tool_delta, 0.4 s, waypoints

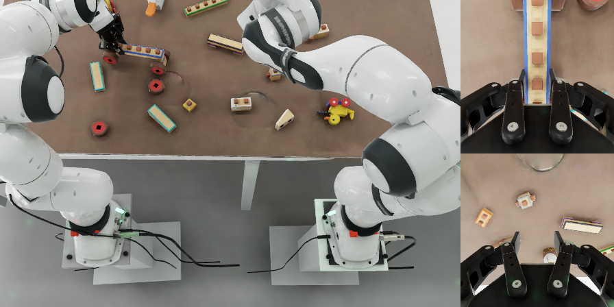R 111 960 732, 5 97 22, -98 1 19, 55. L -358 1082 797, 24 97 -5, -18 0 -98, 32. Camera 1153, 0 93 36, 100 0 0

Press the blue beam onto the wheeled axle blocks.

R500500500500500500501 L498499503499501500468
